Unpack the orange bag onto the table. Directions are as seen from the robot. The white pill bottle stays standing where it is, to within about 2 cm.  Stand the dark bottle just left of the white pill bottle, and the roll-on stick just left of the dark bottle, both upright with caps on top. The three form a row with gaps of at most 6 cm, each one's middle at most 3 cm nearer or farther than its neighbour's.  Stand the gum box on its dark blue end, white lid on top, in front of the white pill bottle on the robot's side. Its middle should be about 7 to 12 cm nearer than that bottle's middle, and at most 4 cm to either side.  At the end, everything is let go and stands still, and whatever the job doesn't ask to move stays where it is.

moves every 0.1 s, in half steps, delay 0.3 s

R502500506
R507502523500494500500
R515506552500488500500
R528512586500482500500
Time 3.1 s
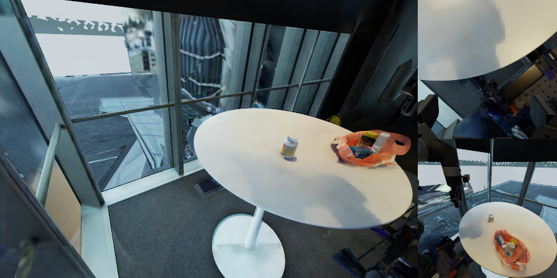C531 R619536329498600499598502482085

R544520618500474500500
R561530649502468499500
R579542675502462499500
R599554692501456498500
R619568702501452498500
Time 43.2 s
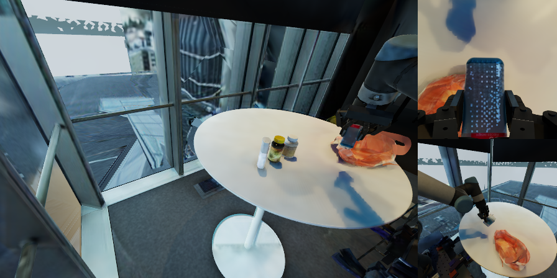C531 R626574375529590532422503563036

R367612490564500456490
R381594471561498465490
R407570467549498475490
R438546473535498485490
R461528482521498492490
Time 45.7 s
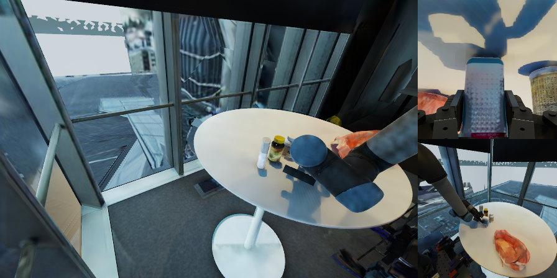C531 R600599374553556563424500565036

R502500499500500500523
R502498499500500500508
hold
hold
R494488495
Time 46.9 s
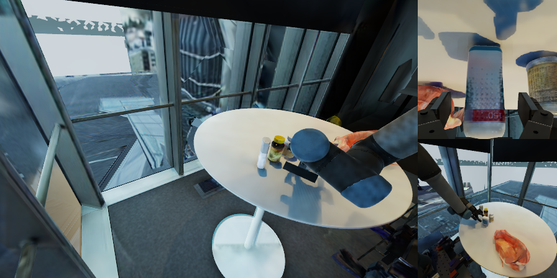C531 R597591371554557562424500565063

R488472487
R492486494
R495492497
R496494499
R496496499
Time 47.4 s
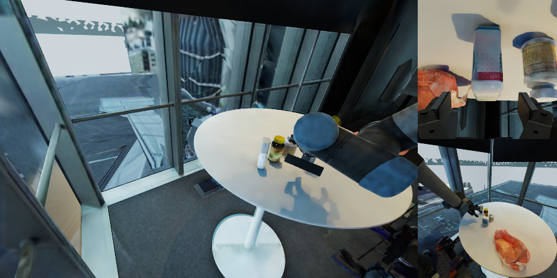C531 R594582366554557562424500565063

R496498501
hold
hold
hold
hold
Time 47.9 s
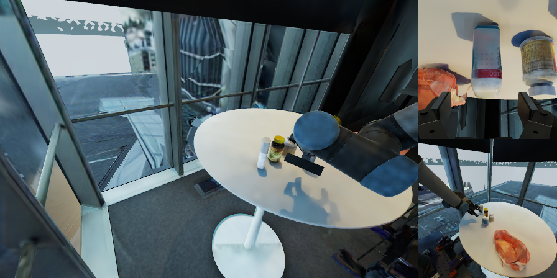C531 R593581366553557563424500565063

hold
hold
hold
hold
hold
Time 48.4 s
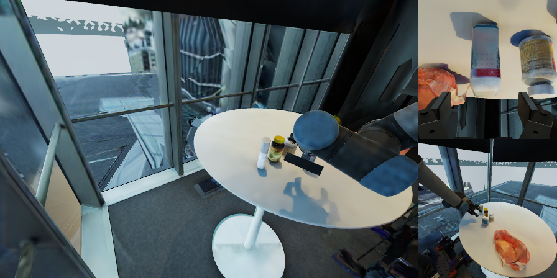C531 R593581366553557563424499565063

hold
hold
hold
hold
hold
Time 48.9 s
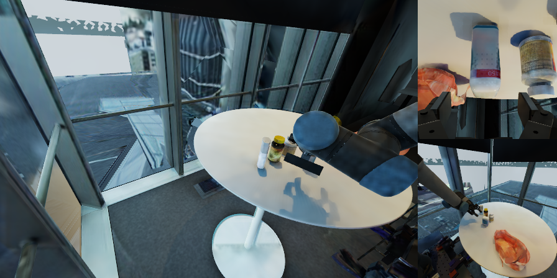C531 R593581366553557563424500565063

hold
hold
hold
hold
hold
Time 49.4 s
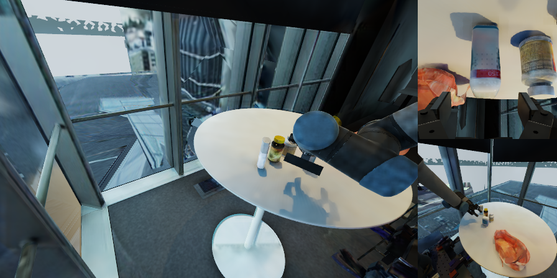C531 R593581366553557563424500565063

done
